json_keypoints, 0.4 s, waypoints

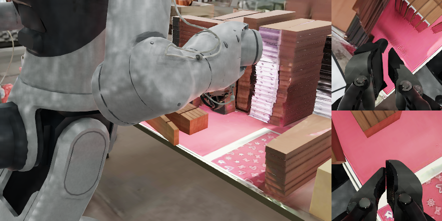R 258 -172 135, 37 57 -73, 86 -51 4, 0. L 271 238 150, 50 -44 -75, -67 -74 -2, 0. Camera -411 -757 478, 60 70 -39, 75 -66 0
{"right": {"points": [212.8, -240.6, 222.6, 249.1, -167.1, 134.4, 266.2, -177.4, 135.2]}, "left": {"points": [210.8, 290.2, 240.0, 264.1, 230.3, 150.2, 277.6, 245.1, 150.5]}}

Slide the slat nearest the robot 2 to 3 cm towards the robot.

{"right": {"points": [173.1, -226.4, 182.9, 184.7, -151.8, 89.2, 203.9, -157.3, 89.3]}, "left": {"points": [197.1, 230.5, 207.9, 239.4, 168.2, 114.0, 254.5, 181.4, 114.1]}}
